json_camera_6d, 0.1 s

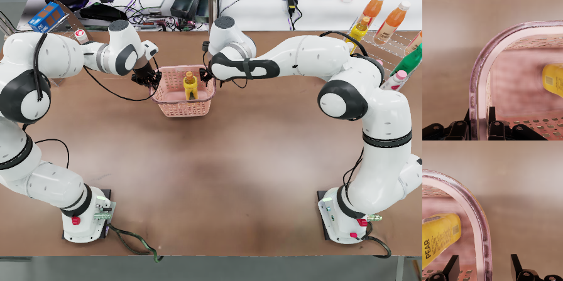R 11 -252 1230, -11 42 90, 99 0 12, 59. L -263 -241 1223, 13 41 90, 99 -7 -11, 19. Camera 1164, -1 -42 -91
{"right": {"position": [0.011, -0.252, 1.230], "rotation": [-0.054, -0.908, 0.416, 0.993, -0.004, 0.119], "gripper": 0.059}, "left": {"position": [-0.263, -0.241, 1.223], "rotation": [-0.020, -0.908, 0.418, 0.992, -0.071, -0.106], "gripper": 0.019}}

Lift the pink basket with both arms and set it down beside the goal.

{"right": {"position": [0.011, -0.252, 1.230], "rotation": [-0.053, -0.907, 0.418, 0.993, -0.002, 0.120], "gripper": 0.056}, "left": {"position": [-0.263, -0.241, 1.223], "rotation": [-0.020, -0.909, 0.417, 0.992, -0.071, -0.107], "gripper": 0.000}}
